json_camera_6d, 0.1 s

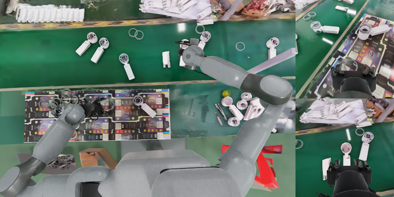R 227 -280 1183, 5 -30 95, 99 11 -2, 59. L -237 38 1208, 43 -16 89, 53 84 -11, 80. Camera 1237, 0 -13 -99
{"right": {"position": [0.227, -0.280, 1.183], "rotation": [0.096, -0.949, -0.301, 0.994, 0.107, -0.021], "gripper": 0.059}, "left": {"position": [-0.237, 0.038, 1.208], "rotation": [0.732, -0.512, -0.449, 0.526, 0.844, -0.106], "gripper": 0.080}}

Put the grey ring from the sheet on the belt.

{"right": {"position": [0.227, -0.280, 1.183], "rotation": [0.096, -0.949, -0.302, 0.994, 0.107, -0.021], "gripper": 0.060}, "left": {"position": [-0.239, 0.039, 1.210], "rotation": [0.732, -0.516, -0.446, 0.528, 0.842, -0.108], "gripper": 0.080}}
